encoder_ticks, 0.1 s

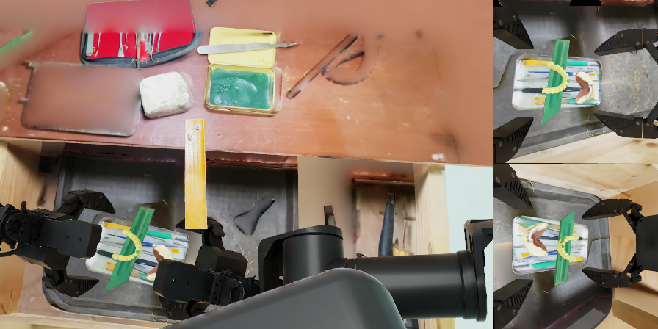R joints -3 -18 71 -98 -20 35 -17, 190 149 10, 35 56 -76, 84 -54 -1, 108. L joints -8 50 -38 -87 -29 -15 -69, 248 241 7, -19 -29 -94, -85 53 1, 108. Camera 152 -46 1047, 14 2 -99, -33 -94 -7
2014,1842,2860,936,1817,2446,1850,108,1959,2615,1617,1059,1721,1881,1269,108

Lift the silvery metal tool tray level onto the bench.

2011,1846,2863,944,1822,2442,1851,108,1956,2611,1615,1066,1719,1878,1272,108
